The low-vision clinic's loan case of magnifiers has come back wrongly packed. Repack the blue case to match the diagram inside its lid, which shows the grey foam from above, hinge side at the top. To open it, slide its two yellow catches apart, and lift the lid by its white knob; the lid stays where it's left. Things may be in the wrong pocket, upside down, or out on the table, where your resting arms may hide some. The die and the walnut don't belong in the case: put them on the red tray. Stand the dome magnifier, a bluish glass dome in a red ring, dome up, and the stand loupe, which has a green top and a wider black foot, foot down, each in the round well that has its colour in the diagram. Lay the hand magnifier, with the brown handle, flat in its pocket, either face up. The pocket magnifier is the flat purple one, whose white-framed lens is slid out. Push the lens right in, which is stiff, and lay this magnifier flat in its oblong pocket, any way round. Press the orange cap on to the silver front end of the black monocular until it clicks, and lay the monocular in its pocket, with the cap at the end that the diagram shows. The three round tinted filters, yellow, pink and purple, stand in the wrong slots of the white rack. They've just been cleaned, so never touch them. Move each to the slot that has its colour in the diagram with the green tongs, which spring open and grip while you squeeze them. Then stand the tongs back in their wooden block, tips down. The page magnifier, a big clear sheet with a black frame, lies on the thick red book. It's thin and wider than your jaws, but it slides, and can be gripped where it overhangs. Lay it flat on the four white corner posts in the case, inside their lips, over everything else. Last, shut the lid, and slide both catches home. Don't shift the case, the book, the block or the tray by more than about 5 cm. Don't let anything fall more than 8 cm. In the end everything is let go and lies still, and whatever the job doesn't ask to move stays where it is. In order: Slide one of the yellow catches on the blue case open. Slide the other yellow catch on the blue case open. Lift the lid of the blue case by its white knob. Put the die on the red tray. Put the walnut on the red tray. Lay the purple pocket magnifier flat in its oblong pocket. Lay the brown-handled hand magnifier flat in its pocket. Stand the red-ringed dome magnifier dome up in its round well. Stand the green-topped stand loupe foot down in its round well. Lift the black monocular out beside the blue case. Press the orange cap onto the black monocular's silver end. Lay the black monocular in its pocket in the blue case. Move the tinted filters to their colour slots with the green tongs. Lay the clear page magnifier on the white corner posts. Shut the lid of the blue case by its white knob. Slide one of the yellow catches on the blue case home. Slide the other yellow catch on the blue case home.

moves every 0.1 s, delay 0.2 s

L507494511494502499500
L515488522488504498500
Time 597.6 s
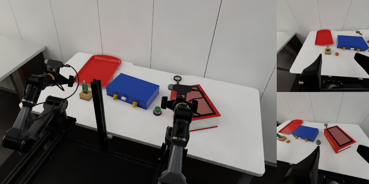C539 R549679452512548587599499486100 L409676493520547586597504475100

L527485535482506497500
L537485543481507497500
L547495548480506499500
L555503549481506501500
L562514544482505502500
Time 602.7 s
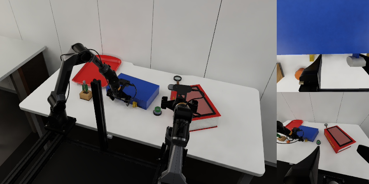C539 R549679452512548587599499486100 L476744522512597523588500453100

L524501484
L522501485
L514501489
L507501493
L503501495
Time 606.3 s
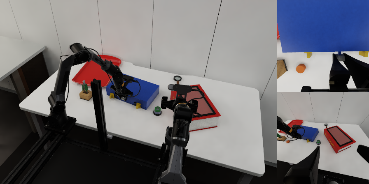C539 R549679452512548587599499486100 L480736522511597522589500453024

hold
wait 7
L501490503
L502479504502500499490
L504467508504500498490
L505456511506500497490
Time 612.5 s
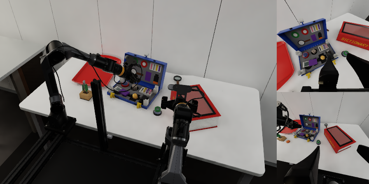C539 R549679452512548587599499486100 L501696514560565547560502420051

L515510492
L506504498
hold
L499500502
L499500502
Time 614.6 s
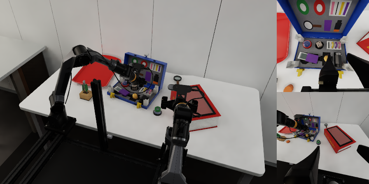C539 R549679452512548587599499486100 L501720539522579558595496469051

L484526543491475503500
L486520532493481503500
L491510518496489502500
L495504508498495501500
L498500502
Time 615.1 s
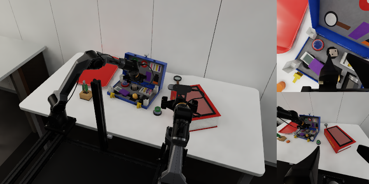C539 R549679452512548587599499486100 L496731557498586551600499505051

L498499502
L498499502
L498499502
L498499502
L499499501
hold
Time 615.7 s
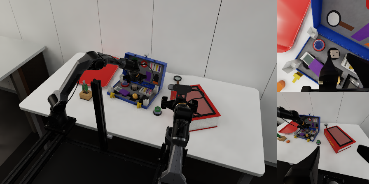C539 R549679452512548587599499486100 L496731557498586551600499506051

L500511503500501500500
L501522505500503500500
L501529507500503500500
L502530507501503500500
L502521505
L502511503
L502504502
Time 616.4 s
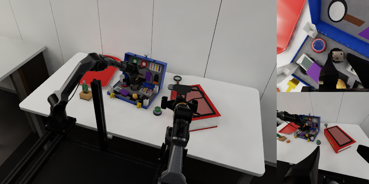C539 R549679452512548587599499486100 L495740558497587550600501504051

L502502502
L501502502501501499466
L501502501501501499466
L500503500500500500480
L499503499500500500489
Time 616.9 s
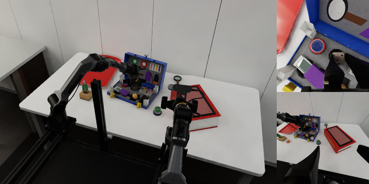C539 R549679452512548587599499486100 L496740559499586551600500503030

L499502499499500500489
L499502499499500500489
L499502499
L499502499
L499502499
L499502499
L499502499
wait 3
L499489499
L498477498
L490467497500498501490
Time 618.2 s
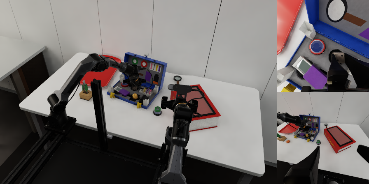C539 R549679452512548587599499486100 L496740559499586551600499503029

L485457497501496500490
L462457497502491500490
L443461497502487500490
L428472510502480500490
L425479525503476500490
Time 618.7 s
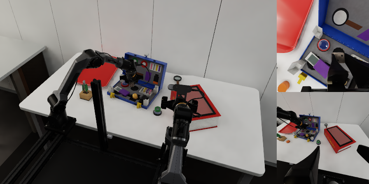C539 R549679452512548587599499486100 L485730556495587548599500510029

L426484536503473500490
L428487540503472500490
L431490544503472500490
L434493547502472500490
L450501557502477500490
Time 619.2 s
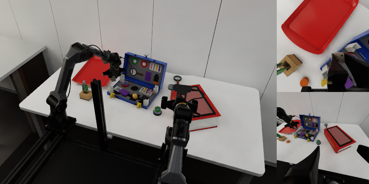C539 R549679452512548587599499486100 L454727568478587543589500546029

L465510564502481500490
L483522548502489501490
L493530530502495501490
L501526513
L504517509503499500490
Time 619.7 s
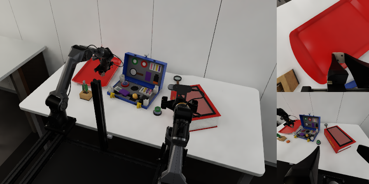C539 R549679452512548587599499486100 L438737587467587536574501567029

L505503510505500500490
L505500508504501500490
L505500506503501500514
L504500505502501500510
L504499504502501500506
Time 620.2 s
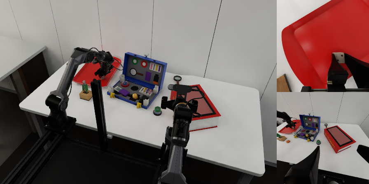C539 R549679452512548587599499486100 L438741588466587536573500568033

L504494505
L503492506
L503492505
L503493504
L503495502
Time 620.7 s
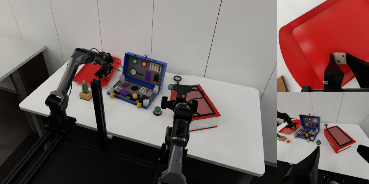C539 R549679452512548587599499486100 L438743588466587537574500568039

L502496501
L501497500
L500498500
hold
hold
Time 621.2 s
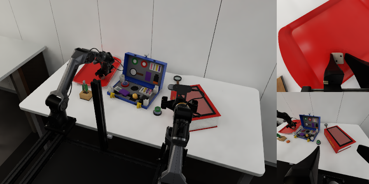C539 R549679452512548587599499486100 L439742589467586538574499567039

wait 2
L502489497
L504478494499501500500
L509470488497503501500
L511469480495505501500
L522474463490513502513
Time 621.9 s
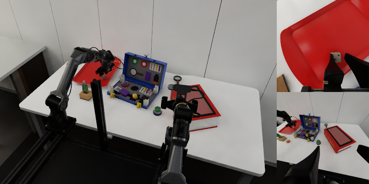C539 R549679452512548587599499486100 L441735589468586540575497566039

L531480448486520502513
L535485437484527502507
L535487432484530502500
L536491432484532501500
L539495433484534501500
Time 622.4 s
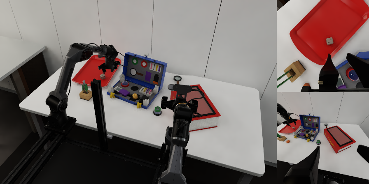C539 R549679452512548587599499486100 L453723572478591536591506542051

L546503438484536500500
L552509442484537500500
L557517451484537500500
L560521458485537500500
L559524463487535499500
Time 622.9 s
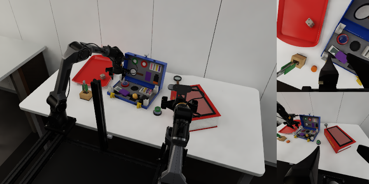C539 R549679452512548587599499486100 L473721549495596526599508491051

L555526463488533499500
L543522469491526499500
L532518474492520499500
L516512484494511499500
L506508491496505500500
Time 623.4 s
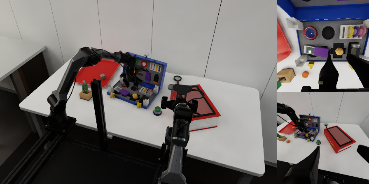C539 R549679452512548587599499486100 L495729538506599514586502449051

L501506495497501501500
L500505496
L500505496
L499505496
L500505496
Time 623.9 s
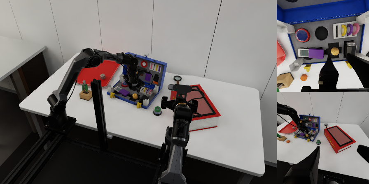C539 R549679452512548587599499486100 L496730537507599512584501446051

L500503497
L500501498
hold
hold
hold
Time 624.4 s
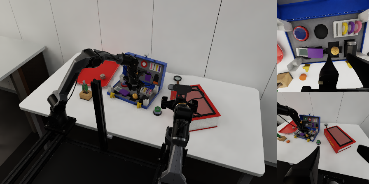C539 R549679452512548587599499486100 L496731536506599510584500446051

L501511501
L502523501
L502529502
L503531502
L502521502
L501513501
L500506501
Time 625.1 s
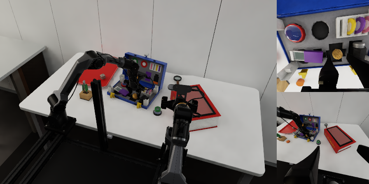C539 R549679452512548587599499486100 L496740536504600509584501446051

L500503501
L500503501501500499468
L500503501501500499468
L499503501501499499482
L499502501500499499488
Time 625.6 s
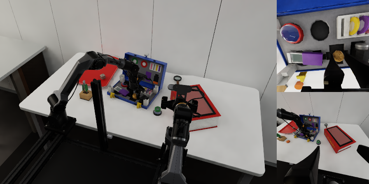C539 R549679452512548587599499486100 L497741536505599509584501446033

L499502501500500499488
L499502501500500500488
L500502501
L499502501
L500502501
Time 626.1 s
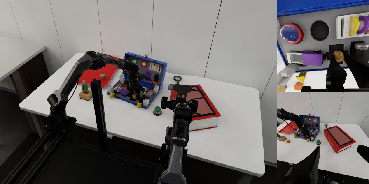C539 R549679452512548587599499486100 L497741536506599510584500446033

L499502500
L499502499
L499502499
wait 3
L499489499
L499476499
L491469506500499500490
L485461514500497500490
L467467531501494499490
L450477544501491499490
L436485548501489500490
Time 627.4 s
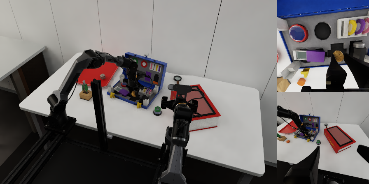C539 R549679452512548587599499486100 L493735539505599509586500448033

L431488547501489500490
L432487545502489499490
L434486545503488498490
L433486544503488498490
L431487542503487498490
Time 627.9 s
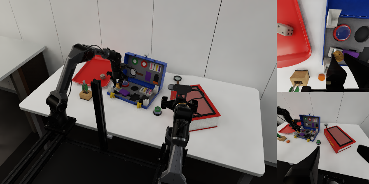C539 R549679452512548587599499486100 L463734557502600508593501465033

L430487540502487499490
L429487540502486499490
L430488539502486500490
L431489537502486500490
L451505525501490500490
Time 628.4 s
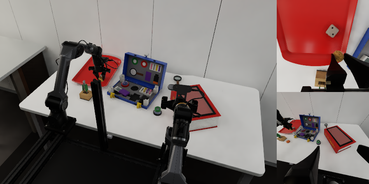C539 R549679452512548587599499486100 L433734574501599511599500485033

L471519516501495500490
L490522508
L501518507
L502505506503501499490
L502500504
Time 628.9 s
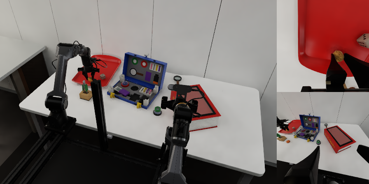C539 R549679452512548587599499486100 L419742579500600509600501495033

L501500502501500500514
L502500501501500500509
hold
L501495502
L501493503
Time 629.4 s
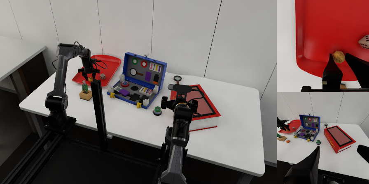C539 R549679452512548587599499486100 L419744579500599510600500495042

L501493503
L501494502
L501495502
L501496502
L501498501
hold
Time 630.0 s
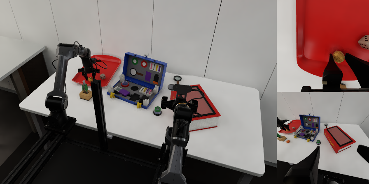C539 R549679452512548587599499486100 L419743580500599511600500495042

hold
R498487508497496499495 L500487499
R496475516494492499495 L500475498
R493461532490487498490 L499469498
R491455544488484497493 L498470497
R488458558488482496490 L498482497
R486464566488482496493 L498492497
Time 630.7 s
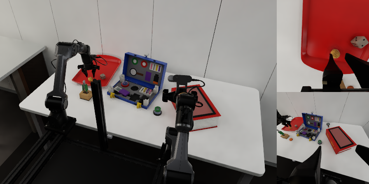C539 R547669459504557582600497498089 L420734581501599513600500495042

R482475572489483497490 L497499497
R479483574489484496493 L497501497
R478495574490485495491 L498501498
R475502574491485495494 L498501498
R472512571491486495492 L498501498
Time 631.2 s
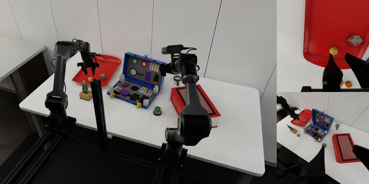C539 R539658488487571569597495523073 L420731580501599512600500495042

R468517569492486496494 L498501499
R465525565492486496492
R463528561493486496495
R460535556494487497500
R459539553494487497500
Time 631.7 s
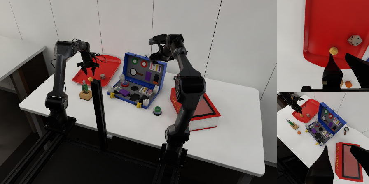C539 R526668516481582554590493543061 L420731580501599512600500495042

R458544548494487497500
R457547544494488497500
R456551538494488498500
R456553534494488498500
R456556528494488498500
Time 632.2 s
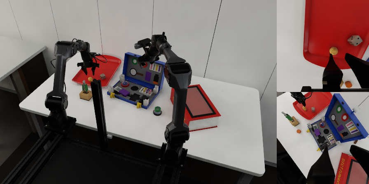C539 R509688535477588540581495559061 L420731580501599512600500495042

R456558524495489498500
R457561518495489498500
R458563515495489498500
R461561510495490498500
R463559506495490498500
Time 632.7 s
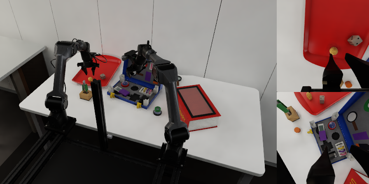C539 R492714544475593528570498571061 L420731580501599512600500495042

R470547502497492498500
R477535500498494499500
R487518500499496500500
R494506502
R497499503
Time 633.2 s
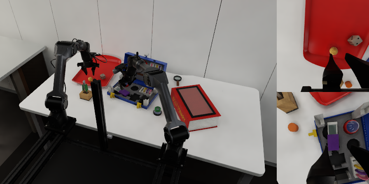C539 R481734545476595519563500578061 L420731580501599512600500495042

R498498502
R498498502
hold
hold
hold
